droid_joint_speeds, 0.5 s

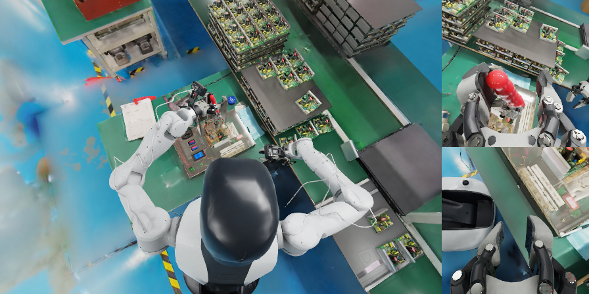R joints -14 -22 -4 -89 -53 -56 -10, 376 -202 223, -1 81 -59, 100 1 0, 31. L joints 30 -50 -45 -100 13 4 -35, 571 52 485, 65 -71 -27, -67 -70 24, 60. Camera 77 23 1299, 31 0 -95, 3 -100 1

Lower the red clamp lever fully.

[0.00, 0.00, 0.00, 0.00, 0.00, 0.00, 0.00, 0.73, 0.11, 0.11, 0.16, -0.38, 0.66, -0.08, 0.13, 0.50]
